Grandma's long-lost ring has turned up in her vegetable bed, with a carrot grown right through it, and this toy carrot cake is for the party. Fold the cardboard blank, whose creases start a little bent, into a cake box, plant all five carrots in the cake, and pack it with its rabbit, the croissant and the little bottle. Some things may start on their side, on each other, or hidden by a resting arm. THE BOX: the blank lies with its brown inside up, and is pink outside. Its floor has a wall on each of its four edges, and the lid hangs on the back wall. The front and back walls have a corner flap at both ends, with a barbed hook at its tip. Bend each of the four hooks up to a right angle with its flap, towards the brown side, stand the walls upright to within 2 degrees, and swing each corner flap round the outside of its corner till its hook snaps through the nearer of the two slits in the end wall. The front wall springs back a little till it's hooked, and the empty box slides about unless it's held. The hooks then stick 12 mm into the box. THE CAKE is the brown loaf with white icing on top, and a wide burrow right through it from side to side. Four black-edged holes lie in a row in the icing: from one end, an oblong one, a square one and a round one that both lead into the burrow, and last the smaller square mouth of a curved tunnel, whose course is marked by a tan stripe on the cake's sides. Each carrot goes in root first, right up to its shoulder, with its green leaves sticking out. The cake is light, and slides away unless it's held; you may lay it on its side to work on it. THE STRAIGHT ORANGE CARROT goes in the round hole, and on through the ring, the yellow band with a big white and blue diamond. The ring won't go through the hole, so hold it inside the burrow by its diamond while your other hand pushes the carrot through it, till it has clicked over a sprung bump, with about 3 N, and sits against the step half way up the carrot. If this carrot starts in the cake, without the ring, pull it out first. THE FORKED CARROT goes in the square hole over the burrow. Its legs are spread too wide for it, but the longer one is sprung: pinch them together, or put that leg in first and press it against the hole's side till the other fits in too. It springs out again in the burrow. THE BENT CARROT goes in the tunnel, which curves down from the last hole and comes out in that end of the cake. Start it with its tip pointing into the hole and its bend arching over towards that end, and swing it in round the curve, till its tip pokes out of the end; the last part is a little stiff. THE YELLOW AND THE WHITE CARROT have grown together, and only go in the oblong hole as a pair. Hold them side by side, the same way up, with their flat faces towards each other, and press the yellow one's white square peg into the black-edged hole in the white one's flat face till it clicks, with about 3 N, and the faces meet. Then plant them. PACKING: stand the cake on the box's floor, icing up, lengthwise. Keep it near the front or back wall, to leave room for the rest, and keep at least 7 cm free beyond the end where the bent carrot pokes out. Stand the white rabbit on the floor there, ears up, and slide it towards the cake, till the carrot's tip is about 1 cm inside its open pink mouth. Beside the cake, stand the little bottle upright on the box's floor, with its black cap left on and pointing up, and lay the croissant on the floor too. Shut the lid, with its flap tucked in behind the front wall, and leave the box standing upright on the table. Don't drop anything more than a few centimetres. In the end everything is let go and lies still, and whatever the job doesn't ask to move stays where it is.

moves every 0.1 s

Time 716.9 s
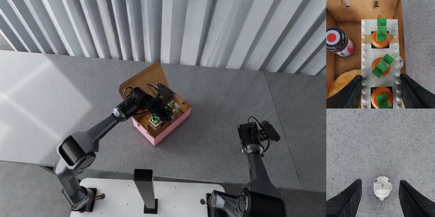C556 R611687330550585517531501405044 L508673359536587534571499429046

R507521497 L499542502
R505515497 L499538501
R505510497 L499534501
R504505496 L499525500
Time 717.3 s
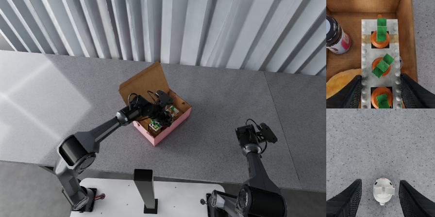C556 R612691330551584518532501405044 L508683360535587534571499430046

R504503495 L499518500
R504502495498502499471 L499512499
R504501495498502499471 L498511499
R504501495498501499485 L498511498
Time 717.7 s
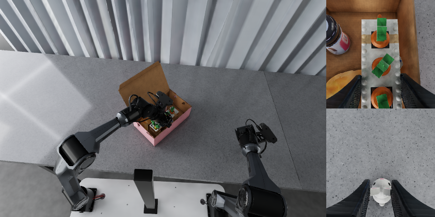C556 R612691330551584518532501405025 L509684360536587535571499430046

R504501494498501499491 L498511498
R504501495498501499491 L498510498
R503501495498502499491 L497510499
R503501495 L497510499
R503501495 L498510499
R503501495 L497510499
R503501495 L497510499
R503499495 L498510499
R502497495 L497510499
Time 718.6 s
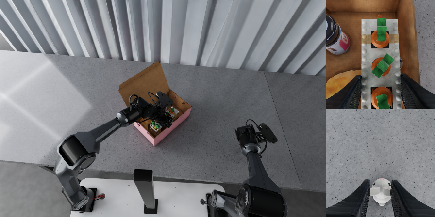C556 R612691330551584517531500405025 L509684360536587535571499429046

R502489496 L497510499
R502480497 L498510499
R501481498 L497510499
R500486499 L497510499
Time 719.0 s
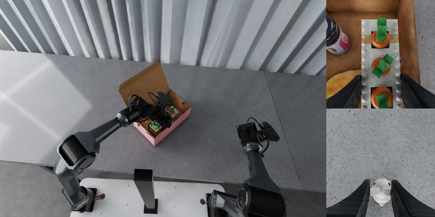C556 R613688329552584514530498405025 L509684360536587535571499429046

R500492498 L498510499
R500493499 L497510499
R500494499 L497510499
R500494499 L497510499
R500493499 L497510499
R500493499 L498510499
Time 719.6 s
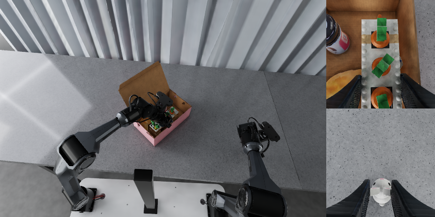C556 R613688329552584514530497405025 L509685360535587535571499429046

R500494499 L498509499
R500494500 L498507499
R500494500 L498506499
R500494499 L499505500
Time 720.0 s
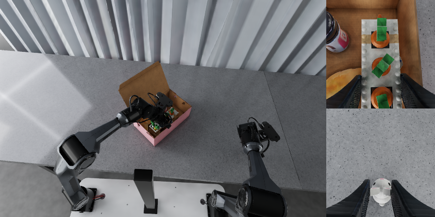C556 R613688329552584514530497405025 L508686359535587534571500429046

R500494499 L499504500
R500494499 L499504500
R500494499 L499504500
R500494499 L499504500
R500495500 L499504500
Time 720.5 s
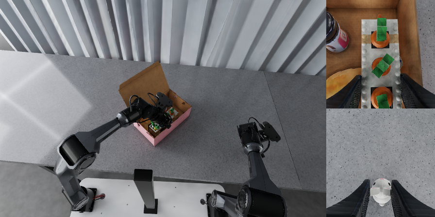C556 R613687329552584515530498405025 L508686359535587534570500429046

R500496500 L499504500
R500498500 L499503500
L499502500
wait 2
L500503500
L500505500
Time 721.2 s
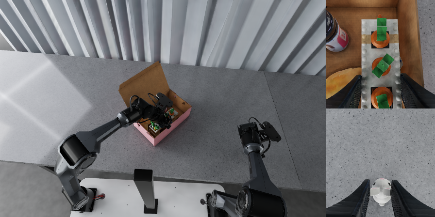C556 R613686329552584515530498405025 L508687359535588534570500429046

L500510500
L499514501
L499516501
L499517500
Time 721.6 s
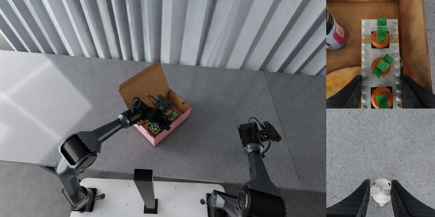C556 R613686329552584515530499405025 L508692359534588533570500429046

L498513498
L496509496
L497507497
L498507497
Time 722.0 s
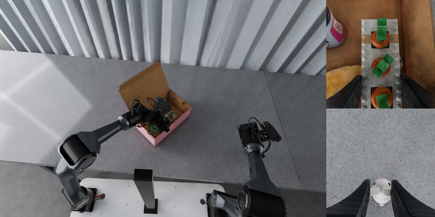C556 R613686329552584515530499405025 L507693359535587534570500429046

L498507497
L498507498
L498507498
L498508498
L498508498
L498507498
L498507498
L498507498
L498508498
L498508498
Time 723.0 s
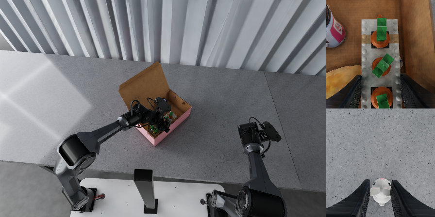C556 R613686329552584515530499405025 L507693359536587535570500429046

L498507498
L499507497
L499507498
L498507498
L498507498
L498507498
L498507498
L498507498
L498507498
L498507498
L498506498
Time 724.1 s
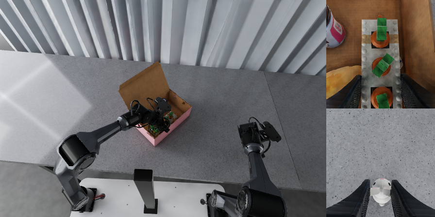C556 R613686329552584515530499405025 L507693359536587535570500429046

L498506498
L498506498
R499488501501499500490 L498505499
R498477501502498500490 L498504499
R480478509498485502490 L499503499
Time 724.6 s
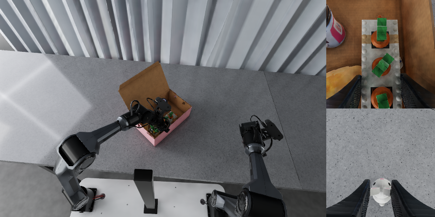C556 R612682330551584517532500405025 L507694359536586535570500429046

R462486517494473505490 L499501500
R444496524491461506490 L499501500499500501514
R434502526491455506490 L500501500499500501506
R428503523491452506490
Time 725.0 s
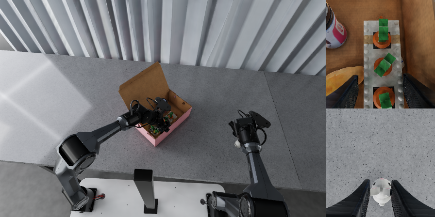C556 R596680337536589528568495426025 L507694359536587535570500429053

R426503519492452506490
R424503514494452505490 L499497499
R422503510494452505490 L499493499
R421503504496451505490 L499478499
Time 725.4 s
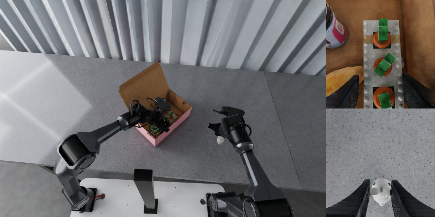C556 R573680342515593534596495473025 L507693359536587535570500429052

R419502500497451506490 L498464499
R419503494498451506490 L495452498
R418501491499451507490 L490446497
R441501495500467506490 L490460497
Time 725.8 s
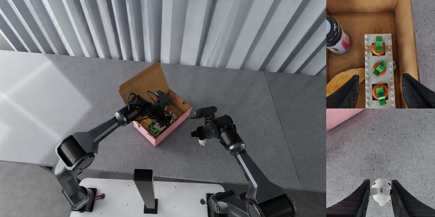C556 R549680340493594532596498527025 L508680359536587534570499428052

R465500499500484505490 L491477498
R482501503501496505490 L493491499
R487501504501499505490 L495495499
R488501503500499505490 L496495500
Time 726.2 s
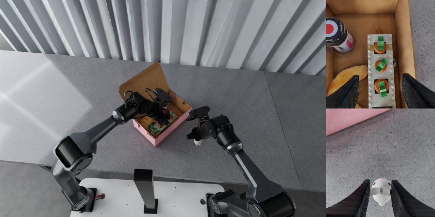C556 R546680339490594532594498535025 L506677359535587533570499428052

R488501503500499505490 L497494500
R488502503500500505490 L497495500
R489501503500500505490 L497495500
R489501503500500505490 L498495500
R489501503500500504490 L498495500
R489501503500500504490 L497495500
R489501503500500505490 L498495500
R489502503500500505490 L498495500
R489502503500500504490 L497495500
R489502503500500504490 L497495500
R489502503500501505490 L498495500
R489502503500501505490 L498495500
R489502503500500504490 L498495500
R489502503500500504490 L497495500
R489502503500500505490 L498495500
R489502503500500505490 L498495501
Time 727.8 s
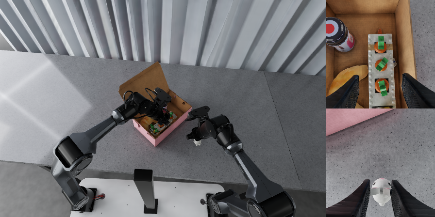C556 R545680339489594532593499536025 L506677358535587534570499429052

R489502503500501504490 L498496501
R489502503500501504490 L498496500
R489502503500500505490 L498497500
R490502503500500504490 L498497500
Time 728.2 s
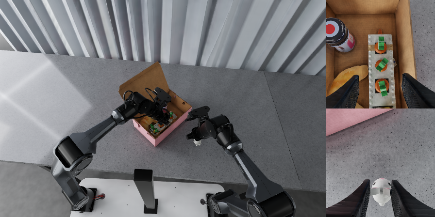C556 R545680339489594532593499536025 L506677359535587534570499429052

R465501494501484506490 L482488496500503500500
R441500484501468507490 L466478493500506500500
R425498474502457509490 L446479484501509499500
R420497468503453510490 L436485476501512498500
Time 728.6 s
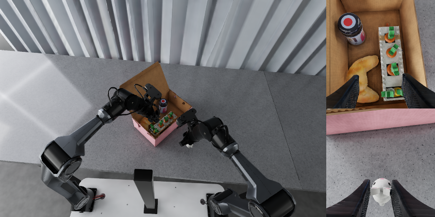C556 R531680334477594527576500565025 L494670357538586534566500425052

R422496463504453512490 L435494466502513496500
R424495458504453512490 L438499460504514494500
R430494455504456513490 L447504456507513493500
R436494454504460513490 L455507454509513492500
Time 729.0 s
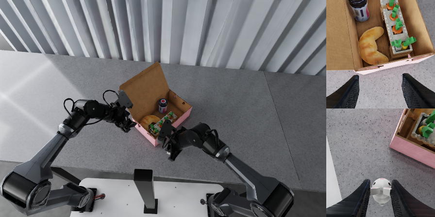C556 R510679321460590514530499595025 L470667345548581535556503417052

R448496462502469512490 L472509465507510493500
R459499469501477511490 L486509477504507494500
R471513481499488509490 L498509488499504495500
R479526488497495508490 L504509494496503496500
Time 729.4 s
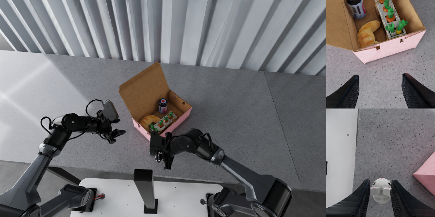C556 R501682313452588505503496600025 L462667338553575540550511414052

R484522493496500506490 L507509497494502496500
R486511495496502506490 L508510498494502496500
R487501495496502506490 L508510498493501496500
R488499495496503506490 L508510498493501496500
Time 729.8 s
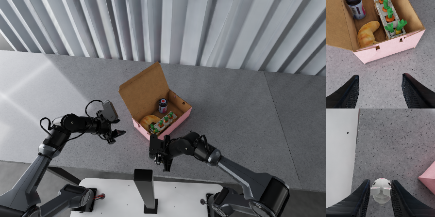C556 R500685313452588505502495600025 L462667338553574540549511414052

R488499495496503506490 L508509498493501496500
R489499495496503506490 L508509498493501496500
R489499495496503505490 L508509498493501496500
R489498495495503505490 L508509499493501496500
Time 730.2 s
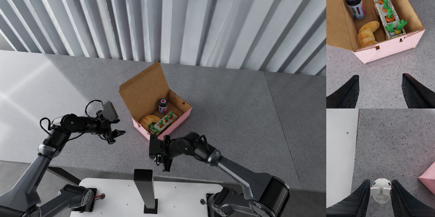C556 R500685313452587505502495600025 L462666337554574540550510414052

R489498495495503506490 L508509499493501496500
R489498495496502505490 L507509499494501497500
R489498495496503505490 L506510499494501498500
R489498495495503505490 L505510499494501498500
R489498495495503505490 L505510499494501498500
R489498496496503505490 L505510499494501498500
R489498496496503505490 L505509499494501498500
R489498495496503505490 L505509500494501498500
R489498496496503505490 L505509500494501498500
R489498496496503505490 L506509499494501498500
R490498496496503505490 L506509499494501498500
R490498496496503505490 L506509500494501498500
R490498496496503505490 L505509500494501498500
R489498496496503505490 L505509500494501498500
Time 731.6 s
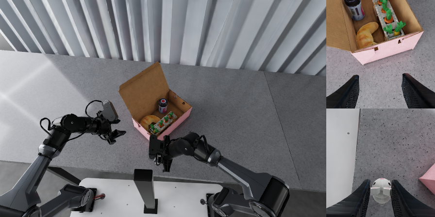C556 R500685312452587505501495600025 L463667337555574540550509414052

R490498496496503505490 L505509500494501498500
R491499496496503505490 L506509499494501498500
R491499497496502505490 L506509500494501498500
R492499497496502504490 L505507500496501499500
